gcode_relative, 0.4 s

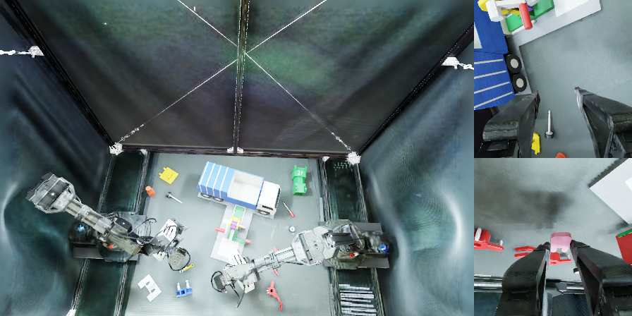R -105 -84 46, 22 -41 -89, 89 46 1, 20. L -5 190 161, 32 -52 -79, -73 40 -55, 40. Camera -218 11 1257, 44 -2 -90, 3 -100 3

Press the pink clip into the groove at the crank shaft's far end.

T1 G91 G1 X17.3 Y7.4 Z27.1 A15.0 B-1.1 C-2.8 S12.7
T2 G91 G1 X0.0 Y0.0 Z0.0 A0.0 B0.0 C0.0 S40.8
